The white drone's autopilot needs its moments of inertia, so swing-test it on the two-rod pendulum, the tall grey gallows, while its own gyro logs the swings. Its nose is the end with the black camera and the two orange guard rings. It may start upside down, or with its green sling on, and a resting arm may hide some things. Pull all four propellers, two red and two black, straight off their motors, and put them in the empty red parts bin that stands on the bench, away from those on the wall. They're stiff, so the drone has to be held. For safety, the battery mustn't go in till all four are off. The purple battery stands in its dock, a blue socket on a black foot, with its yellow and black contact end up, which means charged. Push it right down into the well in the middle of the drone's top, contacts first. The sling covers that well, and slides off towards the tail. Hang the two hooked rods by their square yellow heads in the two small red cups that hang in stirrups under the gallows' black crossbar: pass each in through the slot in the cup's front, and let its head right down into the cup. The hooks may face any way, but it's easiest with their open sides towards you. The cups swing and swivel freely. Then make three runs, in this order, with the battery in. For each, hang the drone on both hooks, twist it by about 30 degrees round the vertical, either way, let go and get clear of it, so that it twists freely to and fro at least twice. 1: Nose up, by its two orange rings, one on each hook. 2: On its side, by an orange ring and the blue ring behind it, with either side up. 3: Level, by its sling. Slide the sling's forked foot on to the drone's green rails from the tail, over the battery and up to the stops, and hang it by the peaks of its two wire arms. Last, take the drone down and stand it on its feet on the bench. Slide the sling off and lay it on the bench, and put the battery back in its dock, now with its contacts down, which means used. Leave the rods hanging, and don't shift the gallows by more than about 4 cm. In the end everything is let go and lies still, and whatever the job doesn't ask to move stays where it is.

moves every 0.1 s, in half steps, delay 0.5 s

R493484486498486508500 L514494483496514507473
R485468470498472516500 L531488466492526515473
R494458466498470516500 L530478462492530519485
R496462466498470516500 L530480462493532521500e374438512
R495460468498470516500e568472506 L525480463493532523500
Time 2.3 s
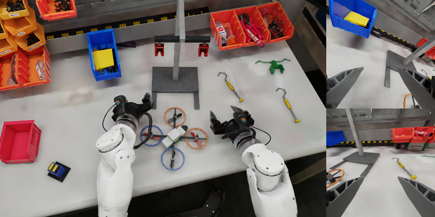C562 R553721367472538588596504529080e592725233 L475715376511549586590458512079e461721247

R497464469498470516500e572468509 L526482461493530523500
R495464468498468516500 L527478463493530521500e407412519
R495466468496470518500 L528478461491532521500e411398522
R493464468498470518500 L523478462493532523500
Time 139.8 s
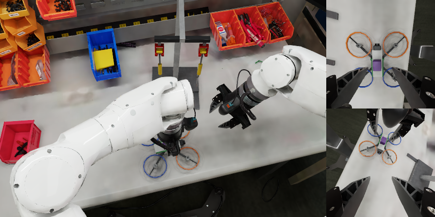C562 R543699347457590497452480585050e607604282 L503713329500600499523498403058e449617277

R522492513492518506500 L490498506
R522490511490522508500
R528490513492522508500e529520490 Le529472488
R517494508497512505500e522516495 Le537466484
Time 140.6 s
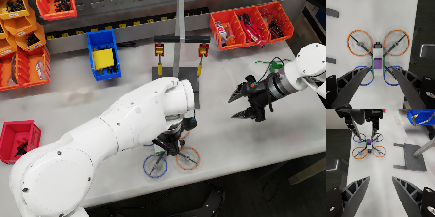C562 R555695353444583502492492599050e617609280 L503713329500600498523498403058e453611275

R513494507495512505500 Le536472486
R513494507497510505500 L493498504
R509496504499506504500
R503498503
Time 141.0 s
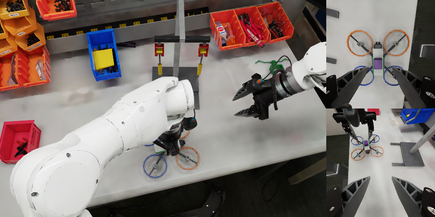C562 R558694354441581503499496600050e620611279 L502713329499600499523499403058e457608274

hold
hold
hold
hold
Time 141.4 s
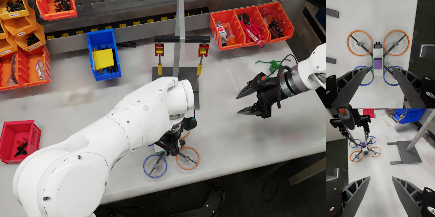C562 R560693355439579505506499600050e621612278 L502713329499600499523499403058e460605272

hold
hold
L500522502
L499538504
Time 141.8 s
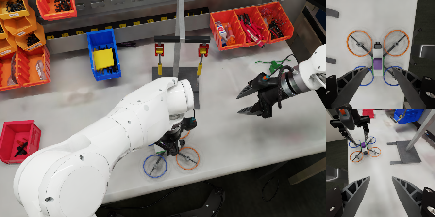C562 R560693355439579505507499600050e621612278 L502713329500600499523499403058e461605272

L498544500
L501526496
L501522496e519498505
L500522500e524498504
L494520501
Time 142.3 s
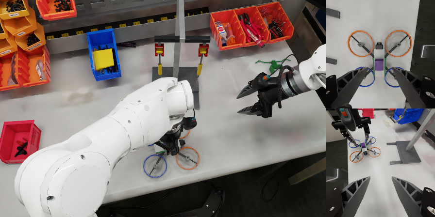C562 R560693355439579505507499600050e621612278 L502715330500600500523500403058e461606273

L496518501
L500518500
L500518498
L500518498498498500500
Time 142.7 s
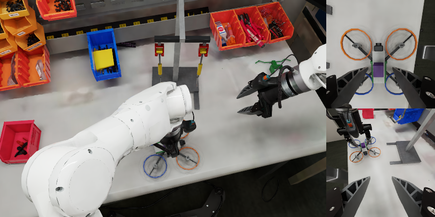C562 R560693355439579505507499600050e621612278 L503721330500600499523499403058e462608275

L499514498e516500504
L499508498498500501460e516498502
L496502501500500502460
L500500502500500500460
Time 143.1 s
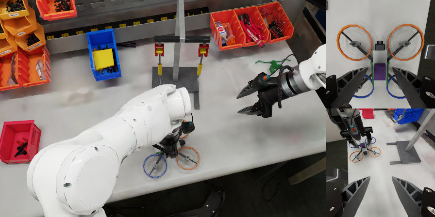C562 R560693355439579505507499600050e621612278 L502724331500600499523499403058e464608276

L500500500500500500462
L500502500500500500462
L500502500500500500462
hold
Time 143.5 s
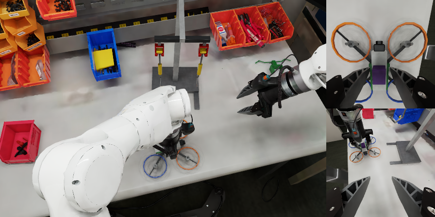C562 R560693355439579505507499600050e621612278 L502726331500600498524498403042e466609277

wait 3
L500476500503500497490
L502454500506498493490
L503448505512494484490
L504458507518492477490
L503466503521490472490
L506470501521490470490
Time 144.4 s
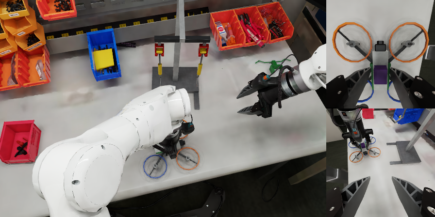C562 R560693355439579505507499600050e621612278 L502726331500600498524498403039e465608276

L504472501522490468490
L504472501522488468490
L504472501521488470490
L504472501521490470490
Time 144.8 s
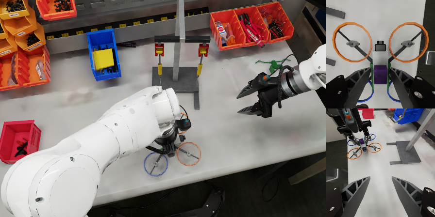C562 R560693355439579505507499600050e621612278 L502719332509599506527503404039e457605270

L504472501521490470490e421542444
L504472501522488468490e424550445
L508472500522490468490
L504476499521490470490
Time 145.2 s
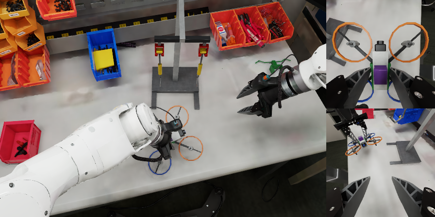C562 R560693355439579505507499600050e621612278 L503713333531591526538513408039e438607259

L503474503522490468490
L504474501522490468490
L503478503519488470490
L507480504519488470490
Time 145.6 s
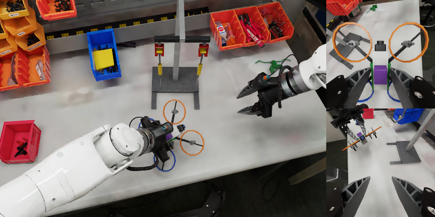C562 R560693355439579505507499600050e621612278 L504708334547577543548518414039e424615248

L506484508521490470490e472564481
L508490508520490468490e477560493
L509496512520490468490
L511502515519490470490
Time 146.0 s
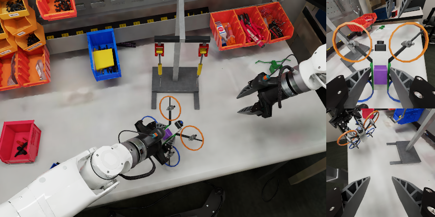C562 R560693355439579505507499600050e621612278 L505702336558557558558521422039e414625239

L508508516517488473490
L510510517514488475490
L514508520513484478490
L514508520510480482490
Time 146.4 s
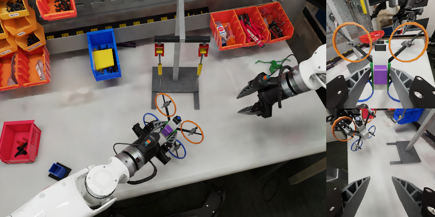C562 R560693355439579505507499600050e621612278 L506698339563532571569519430039e409636237

L519506517506476485490
L518504519501472488490
L523500516498470489490
L525498516498468491490e547552573
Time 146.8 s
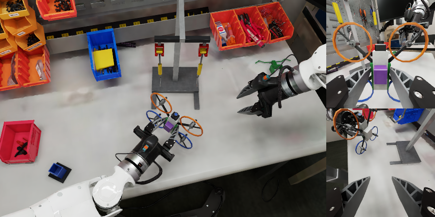C562 R560693355439579505507499600050e621612278 L507697343559510580579514440039e411643247

L525498514497470493490e549556565
L522498513497476493490
L518498512499480494490
L513496513499480496490
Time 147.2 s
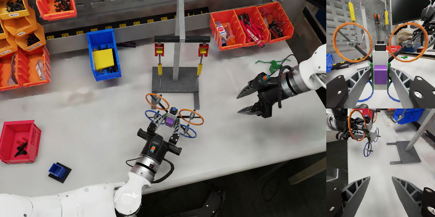C562 R560693355439579505507499600050e621612278 L507698349540502592591508460039e416650261

L513498513499480496490e536558523
L515494514499482494490e532574512
L508500508499484494490
L507500504499492498490
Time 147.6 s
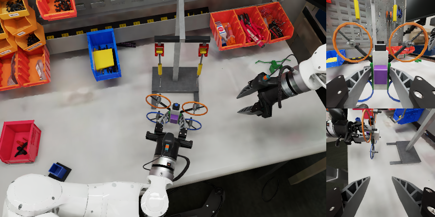C562 R560693355439579505507499600050e621612278 L509699352519502598598504481039e426660273

L504500501
L501496502
L501494502
L502494500
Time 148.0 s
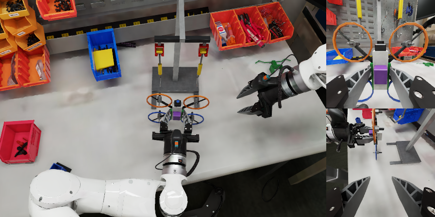C562 R560693355439579505507499600050e621612278 L510698354506502600600502494039e432669278

L502494500
L502496500
hold
hold
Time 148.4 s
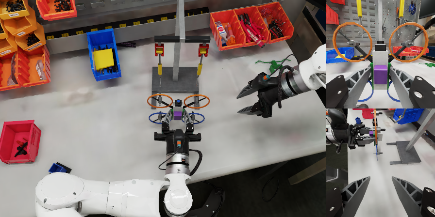C562 R560693355439579505507499600050e621612278 L511699355502503600600501497039e434675277

hold
L501494523502502499490
L502494546
L494496536e496522489
L495496530e497530485
L497504532
L494502534
L497500520
L497506512e499526487
L498514510e499532485
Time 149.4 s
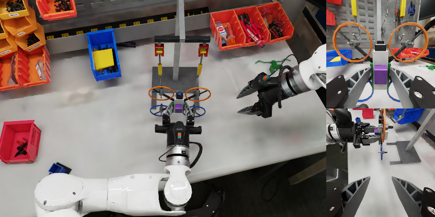C562 R560693355439579505507499600050e621612278 L512697361504502600600501496039e434675277

L494522509
L496520509
L498516508
L499512504e501522488
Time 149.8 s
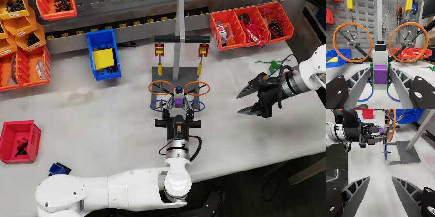C562 R560693355439579505507499600050e621612278 L512697366504502600600501496039e434678276

L500512502e499526485
L498514501
L496512501
L498506500
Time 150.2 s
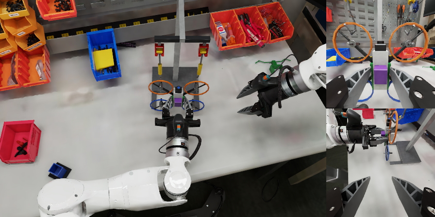C562 R560693355439579505507499600050e621612278 L511699368504502600600500496039e434681275

hold
hold
L500502500500516498490
L500502500500532498490
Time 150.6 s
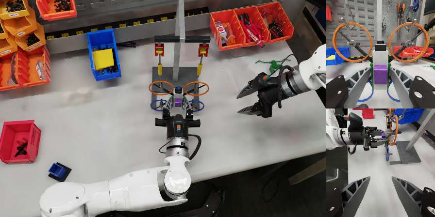C562 R560693355439579505507499600050e621612278 L512701369504502600600501496039e434685273

L485502501500534502490
L485500501501534502490
L487498501501536502504
L485500503500534502500
L482498506500532500490
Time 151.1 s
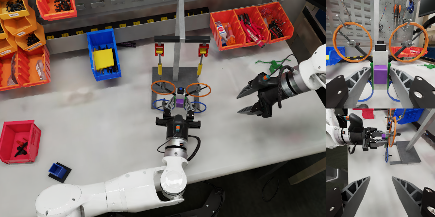C562 R560693355439579505507499600050e621612278 L514702368513502599599499487039e431683271

L485496505500534500490
L484498507500518502490
L484498508502502500504e496504491
L493500494500500498540e496508489
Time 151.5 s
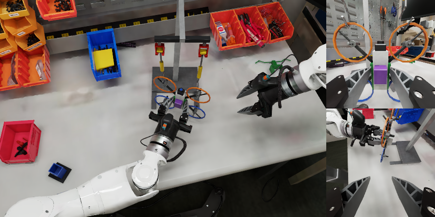C562 R560693355439579505507499600050e621612278 L514702367540502591591500460039e420676261

L489504487498498500540
L467506457498498500529
L451506429498500500509
L442510416
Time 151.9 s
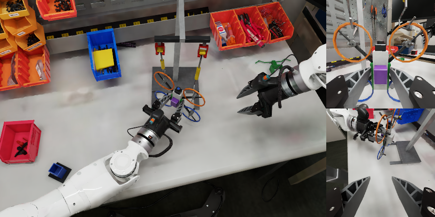C562 R560693355439579505507499600050e621612278 L512701368556502582582501443039e415671256

L442510415
L442510415
L440510416
L462510452
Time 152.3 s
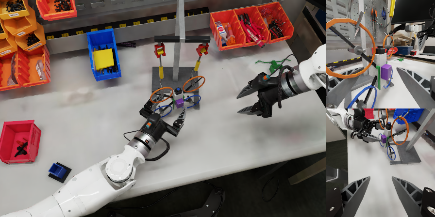C562 R560693355439579505507499600050e621612278 L508700362557501583582501443078e412670250

L483510484
L499504498
L499506498
L499506498
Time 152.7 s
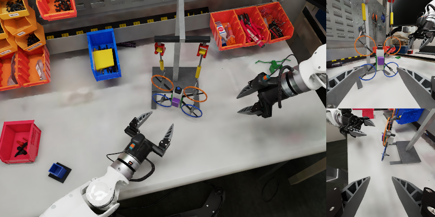C562 R560693355439579505507499600050e621612278 L497700345557501582582501443078e407666232

L499506498
hold
hold
hold
